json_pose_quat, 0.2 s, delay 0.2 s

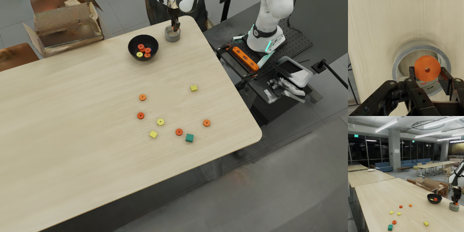R 370 -325 76, -1 1 -100, 27 96 1, 35. Camera 1014 682 1303, -25 -38 -89, -85 53 0
{"arm": {"position": [0.370, -0.325, 0.076], "rotation": [0.004, -0.134, -0.991, -0.006], "gripper": 0.035}}

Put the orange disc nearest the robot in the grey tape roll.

{"arm": {"position": [0.370, -0.328, 0.034], "rotation": [0.002, -0.133, -0.991, -0.002], "gripper": 0.000}}
